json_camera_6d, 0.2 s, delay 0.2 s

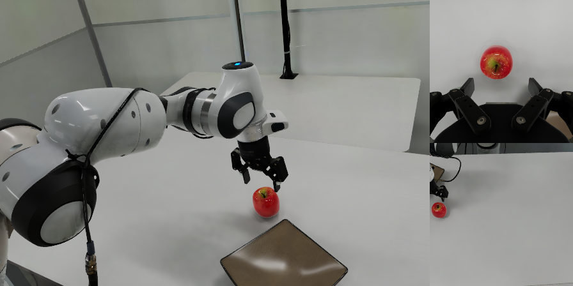R 127 116 975, 22 82 52, 78 17 -60, 89. Camera 744, -18 -83 -52
{"arm": {"position": [0.127, 0.116, 0.975], "rotation": [0.580, -0.543, 0.608, 0.784, 0.168, -0.598], "gripper": 0.089}}

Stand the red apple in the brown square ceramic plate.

{"arm": {"position": [0.124, 0.118, 0.983], "rotation": [0.593, -0.518, 0.616, 0.786, 0.206, -0.583], "gripper": 0.089}}
